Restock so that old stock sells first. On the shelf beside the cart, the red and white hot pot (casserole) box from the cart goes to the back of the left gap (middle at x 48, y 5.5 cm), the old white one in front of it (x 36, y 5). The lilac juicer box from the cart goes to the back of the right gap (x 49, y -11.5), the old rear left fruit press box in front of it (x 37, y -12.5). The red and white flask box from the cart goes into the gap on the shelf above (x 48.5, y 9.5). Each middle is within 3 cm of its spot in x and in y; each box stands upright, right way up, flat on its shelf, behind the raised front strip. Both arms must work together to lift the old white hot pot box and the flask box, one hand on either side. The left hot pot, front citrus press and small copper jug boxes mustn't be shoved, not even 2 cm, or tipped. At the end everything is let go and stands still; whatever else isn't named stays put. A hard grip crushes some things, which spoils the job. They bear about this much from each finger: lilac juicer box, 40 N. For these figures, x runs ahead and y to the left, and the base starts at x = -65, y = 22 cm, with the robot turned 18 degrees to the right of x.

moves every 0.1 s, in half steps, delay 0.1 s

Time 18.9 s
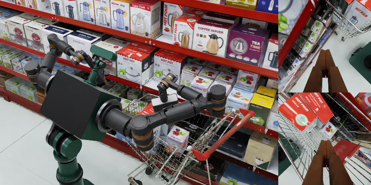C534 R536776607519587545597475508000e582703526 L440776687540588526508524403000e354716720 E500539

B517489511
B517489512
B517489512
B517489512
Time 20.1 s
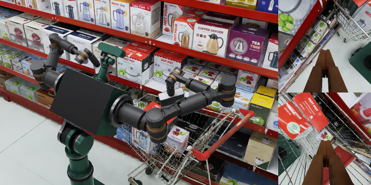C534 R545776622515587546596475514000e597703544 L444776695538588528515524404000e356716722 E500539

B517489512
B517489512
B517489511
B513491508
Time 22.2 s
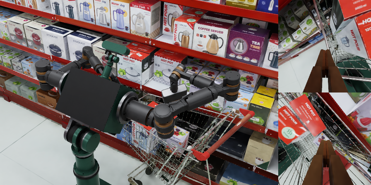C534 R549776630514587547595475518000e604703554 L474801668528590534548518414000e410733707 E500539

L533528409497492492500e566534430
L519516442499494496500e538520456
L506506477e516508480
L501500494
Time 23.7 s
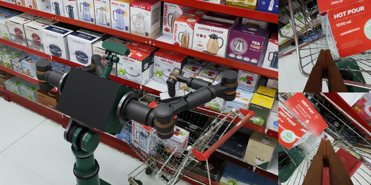C534 R546784629516588546598481503000e603706560 L482807649530589535555514418000e425740693 E500539

R477546491504522507500e487524538
R473546489506522508500e487526538
R471546488506522513500e487526535
R468544488507524514500e484528534
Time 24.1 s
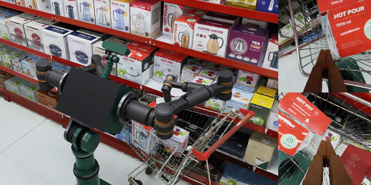C534 R542794627518587546598488484000e600711568 L482807649530589535555514418000e425740692 E500539

R465542487507524514500e484530537
R462540487507522514500e483530535
R461538485508522516500e482530534
R461534485507520517500e484530530
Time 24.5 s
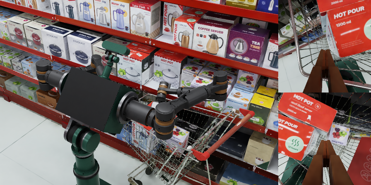C534 R534802625517586548594501465000e597718575 L482807649530589535555514418000e425740692 E500539

R461532485507518517500e483528525
R462528487507518517500e483526525
R464524486507516517500e484524523
R468520488506514516500e486522519
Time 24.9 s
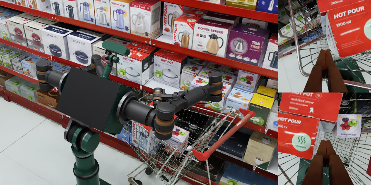C534 R526808623513585551586515452000e593723581 L482807649530589535555514418000e425740692 E500539

R471516488504510514500e487520516
R476512492505508511500e489516512
R483508492503506508500e492512510
R489504495e496506505
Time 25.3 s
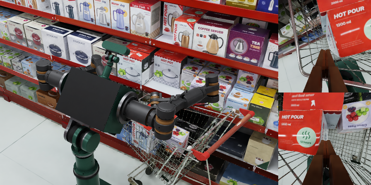C534 R521811621509584553580525446000e591727584 L482807649530589535555514418000e425740692 E500539

R496502498e498502501
hold
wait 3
R503510505 L505510504
R507520510 L510520508
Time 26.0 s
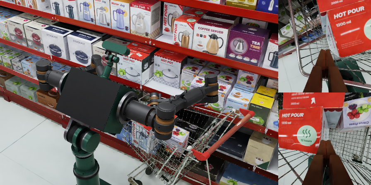C534 R520812620509584553580526445000e590728584 L482807649530588536555514418000e425740692 E500539

R509524511 L511524509
R509524511500502500500 L511524509
R509522511 L511524509
R508522509 L511524509
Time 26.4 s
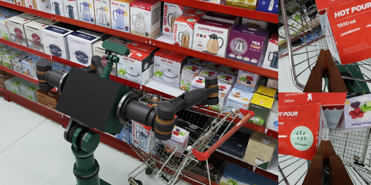C534 R521816622509584553579526445000e591731584 L484811651530588536555514418000e425742692 E500539

R507518507 L509518506
R506518508 L507518507
R504518509 L506520508
R504518509 L506518508
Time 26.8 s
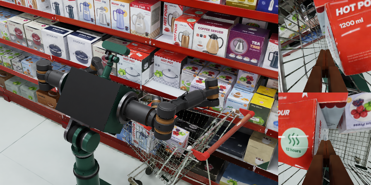C534 R523820624509584553579526445000e591733583 L486816652530588536555514418000e425744692 E500539

R504516509 L506516508
R504516509 L504516507
R503514508 L503514505
R503512505 L503512505
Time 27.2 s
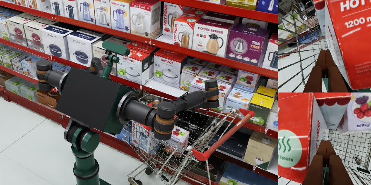C534 R523824627509584553579526445000e591735583 L488820654530588536556514418000e424746693 E500539

R503512505 L503512505
R502510506 L503510505
R501508504 L503508505
R498504504 L506504501
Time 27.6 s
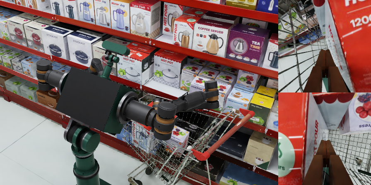C534 R524826628509584553579526445000e591737582 L488822655530588536556514418000e424747693 E500539

R496502505 L505502497
R494500506 L507502496
R496500505 L507504496
R496500505 L505502497
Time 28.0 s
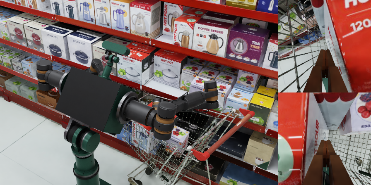C534 R524827629509584553579526445000e591737583 L490823655530588536556514418000e424747692 E500539

R496500505
R497500502 L503500498
R497500502 L505500497
R496500505 L505500497
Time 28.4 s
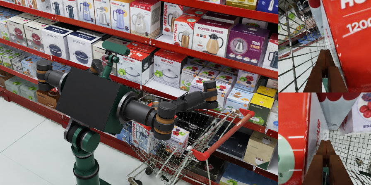C534 R523827629509584553579526445000e590737584 L490823654530588536556514418000e425747691 E500539

R496500505 L503500498
R497498502 L502500496
R497498502 L504500495
R495500503 L504502495
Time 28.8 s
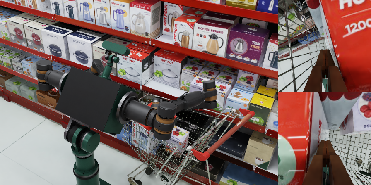C534 R523827629510585552579525444000e590738584 L491823654530588536556514418000e425747691 E500539

R496498505 L505500497
R496498505 L505500497
R495500503 L504502495
R495500503 L502500496
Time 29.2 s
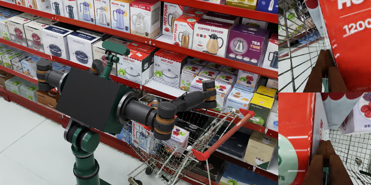C534 R522828630510585552579525444000e589738585 L491823654529588537556515419000e426747690 E500539

R497498502
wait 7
R494500506 L504502495
R491498508 L507502493
R493452500 L505454489
